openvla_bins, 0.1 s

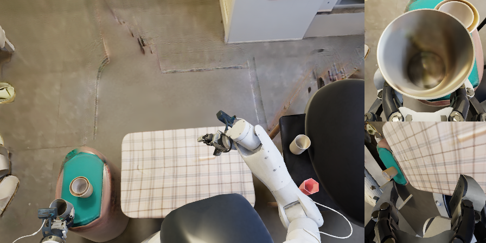R 100 95 1216, -50 18 85, 80 48 37, 82. L -511 381 1283, -6 -58 81, 100 -7 2, 77. Camera 1375, -1 -41 -91

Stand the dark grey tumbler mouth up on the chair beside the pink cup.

128 129 127 133 126 123 168 129 125 120 128 128 127 151
